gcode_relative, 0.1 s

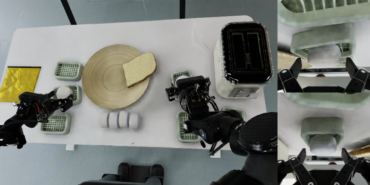R 456 -249 51, 70 11 -71, -15 99 0, 87. L 418 255 49, 69 -14 -71, 20 98 0, 87. Camera 146 -202 863, 32 15 -94, 3 -99 -15

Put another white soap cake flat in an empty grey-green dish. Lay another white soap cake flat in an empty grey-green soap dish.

T1 G91 G1 X-10.2 Y10.1 Z7.5 A-1.8 B1.9 C4.7 S87.1
T2 G91 G1 X-9.1 Y-10.2 Z7.2 A2.2 B1.3 C-5.1 S87.4
